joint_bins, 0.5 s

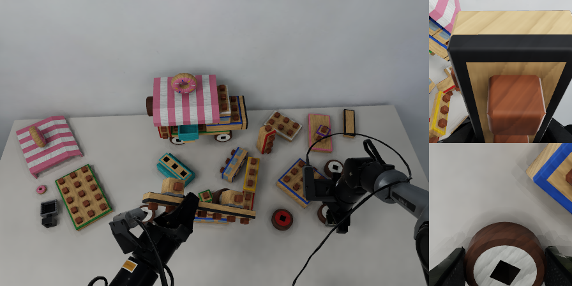R joints 2 101 -51 1 43 -81, 290 -286 20, 0 1 -100, 99 -15 0, 51. L joints -66 70 -21 -46 -52 -26, 243 54 245, 84 -53 -7, -25 -50 83, 31. Camera 14 15 800, 54 -3 -84, -5 -100 0

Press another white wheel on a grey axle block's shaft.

131 112 114 128 153 129 27 127 128 127 126 128 131 0
